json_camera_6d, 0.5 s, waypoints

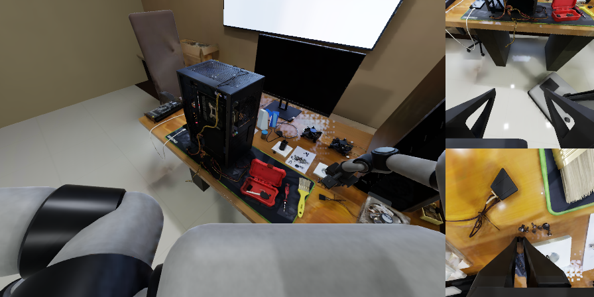R 490 164 708, 0 69 72, -48 -64 61, 11. L -336 281 488, 48 -3 88, 79 44 -42, 89. Base. Camera 634, 0 -70 -72
{"right": {"position": [0.490, 0.164, 0.708], "rotation": [-0.878, 0.344, -0.333, -0.479, -0.635, 0.606], "gripper": 0.011}, "left": {"position": [-0.336, 0.281, 0.488], "rotation": [0.373, -0.899, -0.230, 0.794, 0.437, -0.422], "gripper": 0.089}, "base": [0.000, 0.000, 0.000]}

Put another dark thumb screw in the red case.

{"right": {"position": [0.477, 0.158, 0.685], "rotation": [-0.892, 0.324, -0.317, -0.453, -0.637, 0.624], "gripper": 0.006}, "left": {"position": [-0.336, 0.281, 0.488], "rotation": [0.373, -0.899, -0.230, 0.794, 0.437, -0.421], "gripper": 0.090}, "base": [0.000, 0.000, 0.000]}
